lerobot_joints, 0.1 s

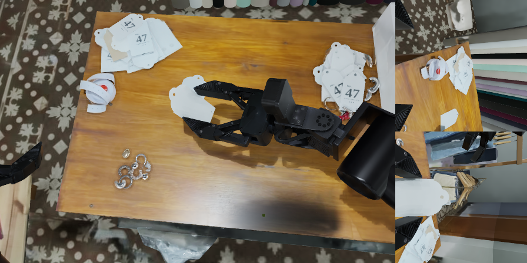R joints -28 -38 48 -114 -36 22 22, 427 92 180, 30 91 -28, 95 -31 0, 59. L joints 3 7 46 -129 -30 46 -92, 378 426 167, 75 -36 -56, -41 -91 3, 103. Camera 151 26 879, 31 8 -95, 3 -100 -7
{"right_j1.pos": -28.0, "right_j2.pos": -37.7, "right_j3.pos": 47.9, "right_j4.pos": -113.8, "right_j5.pos": -36.3, "right_j6.pos": 22.3, "right_j7.pos": 21.8, "right_grip.pos": 57, "left_j1.pos": 3.2, "left_j2.pos": 6.7, "left_j3.pos": 46.5, "left_j4.pos": -128.8, "left_j5.pos": -29.6, "left_j6.pos": 45.8, "left_j7.pos": -91.9, "left_grip.pos": 100}

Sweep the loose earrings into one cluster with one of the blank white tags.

{"right_j1.pos": -27.3, "right_j2.pos": -37.3, "right_j3.pos": 47.3, "right_j4.pos": -114.1, "right_j5.pos": -35.9, "right_j6.pos": 22.7, "right_j7.pos": 22.0, "right_grip.pos": 44, "left_j1.pos": 3.2, "left_j2.pos": 6.7, "left_j3.pos": 46.5, "left_j4.pos": -128.8, "left_j5.pos": -29.6, "left_j6.pos": 45.8, "left_j7.pos": -91.9, "left_grip.pos": 100}
